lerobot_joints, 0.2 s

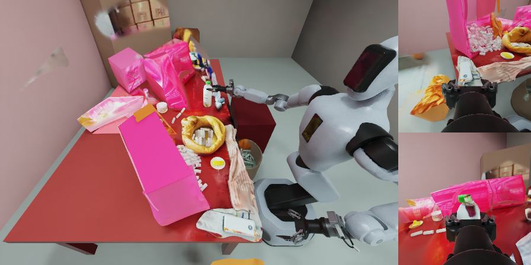R joints -56 43 53 61 45 -8 -12, 561 -810 202, 88 -45 -14, -47 -88 -10, 78. L joints 122 -70 -72 -137 -26 30 28, 296 335 141, 77 -21 -60, -27 -96 -2, 90. Camera 650 560 948, 0 -72 -70, -100 0 0
{"right_j1.pos": -56.4, "right_j2.pos": 43.0, "right_j3.pos": 53.0, "right_j4.pos": 60.8, "right_j5.pos": 45.3, "right_j6.pos": -8.1, "right_j7.pos": -12.2, "right_grip.pos": 87, "left_j1.pos": 122.1, "left_j2.pos": -69.6, "left_j3.pos": -71.7, "left_j4.pos": -136.7, "left_j5.pos": -26.4, "left_j6.pos": 29.7, "left_j7.pos": 27.6, "left_grip.pos": 100}

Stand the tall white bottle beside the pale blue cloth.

{"right_j1.pos": -54.3, "right_j2.pos": 43.2, "right_j3.pos": 52.3, "right_j4.pos": 58.1, "right_j5.pos": 44.0, "right_j6.pos": -7.3, "right_j7.pos": -12.8, "right_grip.pos": 43, "left_j1.pos": 122.1, "left_j2.pos": -69.6, "left_j3.pos": -71.7, "left_j4.pos": -136.7, "left_j5.pos": -26.4, "left_j6.pos": 29.7, "left_j7.pos": 27.6, "left_grip.pos": 100}
